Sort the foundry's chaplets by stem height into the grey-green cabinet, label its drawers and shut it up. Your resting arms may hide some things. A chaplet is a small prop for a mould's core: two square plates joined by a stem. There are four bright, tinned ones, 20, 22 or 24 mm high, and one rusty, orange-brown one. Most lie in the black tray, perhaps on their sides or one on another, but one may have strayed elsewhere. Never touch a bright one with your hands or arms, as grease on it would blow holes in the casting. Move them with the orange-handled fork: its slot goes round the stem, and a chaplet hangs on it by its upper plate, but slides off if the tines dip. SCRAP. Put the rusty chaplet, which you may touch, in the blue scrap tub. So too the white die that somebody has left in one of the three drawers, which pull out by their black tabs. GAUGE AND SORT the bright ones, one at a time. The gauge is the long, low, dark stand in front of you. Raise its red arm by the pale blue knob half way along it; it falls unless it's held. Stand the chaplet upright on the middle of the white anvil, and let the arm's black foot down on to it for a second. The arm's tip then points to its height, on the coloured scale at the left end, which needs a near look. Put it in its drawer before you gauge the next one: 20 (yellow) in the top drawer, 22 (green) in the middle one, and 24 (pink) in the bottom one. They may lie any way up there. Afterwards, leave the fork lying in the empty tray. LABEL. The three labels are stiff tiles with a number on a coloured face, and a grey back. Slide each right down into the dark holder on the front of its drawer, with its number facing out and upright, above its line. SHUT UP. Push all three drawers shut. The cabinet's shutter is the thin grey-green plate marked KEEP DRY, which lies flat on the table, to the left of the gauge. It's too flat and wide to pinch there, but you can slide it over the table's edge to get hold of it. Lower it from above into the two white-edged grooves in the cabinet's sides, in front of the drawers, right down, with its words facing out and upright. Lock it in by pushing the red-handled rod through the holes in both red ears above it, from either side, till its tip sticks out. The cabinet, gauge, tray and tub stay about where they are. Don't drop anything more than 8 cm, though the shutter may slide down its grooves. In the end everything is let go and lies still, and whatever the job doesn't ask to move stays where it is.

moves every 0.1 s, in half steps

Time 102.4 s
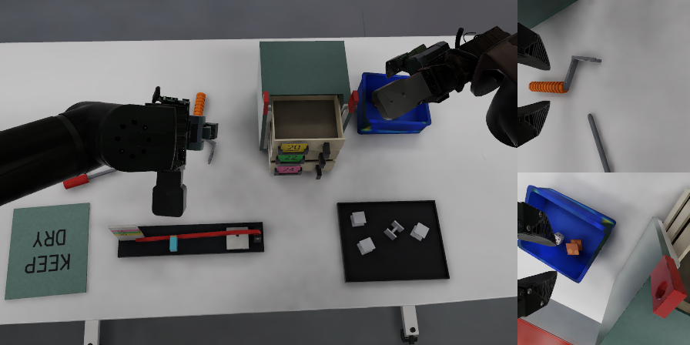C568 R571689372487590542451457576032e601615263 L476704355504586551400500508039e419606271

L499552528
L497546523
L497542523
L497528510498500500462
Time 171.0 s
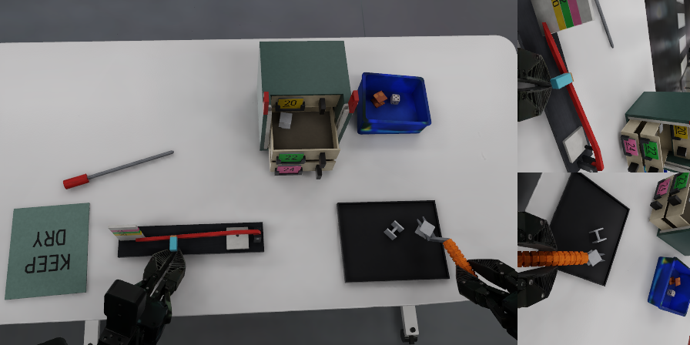C568 R592694287473577558591500542018e635576202 L471711296528550582594500467000e387634208

R503466492
R502488496
hold
hold
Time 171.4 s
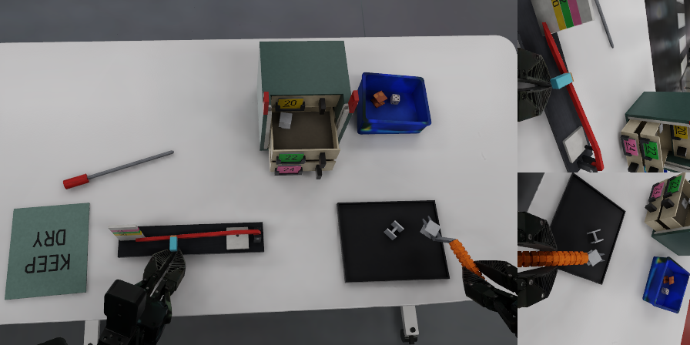C568 R592690286473576559591499542018e634572199 L471711296528550582594500467000e387634208

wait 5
R471498491 L500494500
R443498481498498500490 L498486498
R424498473 L496482500
R449498482 L496486502
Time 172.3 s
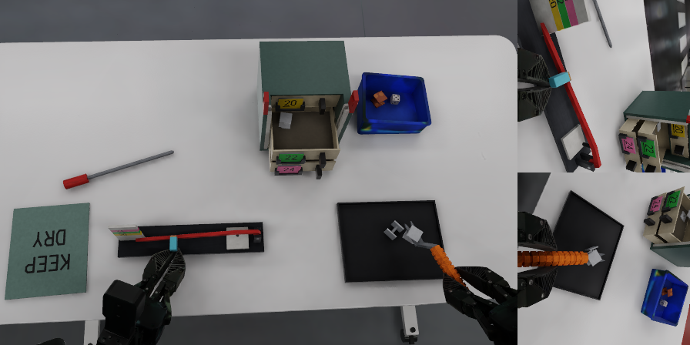C568 R583689283473576559590499543018e634573200 L472709296528550582594500467000e386633208

R449498482498496500490 L500472504
R441500477 L502458504
R422498475498494502490 L505448505
R447500480 L502464504
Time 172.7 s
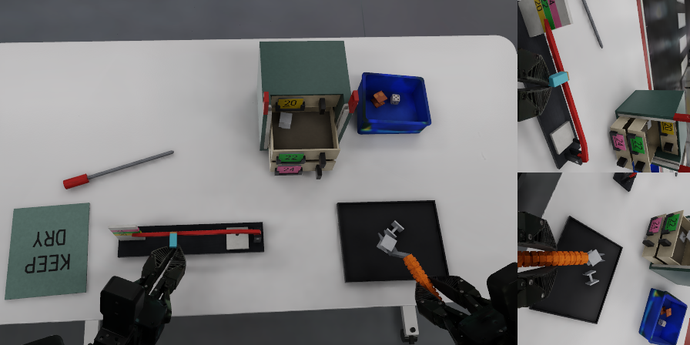C568 R571688279471577557589500545018e634576202 L472702296528550582594500467000e385630209

R451498482 L504466503
R441500477 L508460503
R424498471498496500490 L513448507
R447500478 L509464505
